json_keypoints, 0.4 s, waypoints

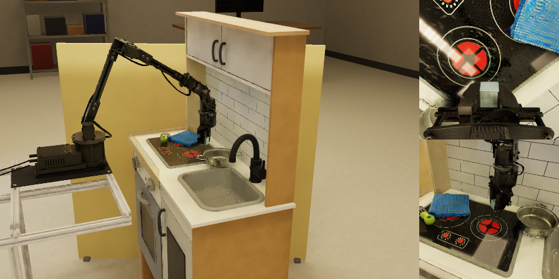R 358 -32 47, 3 0 -100, 67 74 2, 24. Camera -127 -1312 538, 34 88 -34, 93 -36 1
{"arm": {"points": [354.8, -31.4, 167.2, 343.4, -47.7, 46.9, 372.5, -15.3, 47.6]}}

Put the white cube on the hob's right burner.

{"arm": {"points": [320.7, -28.6, 166.0, 317.9, -36.7, 45.9, 331.1, -21.7, 46.2]}}
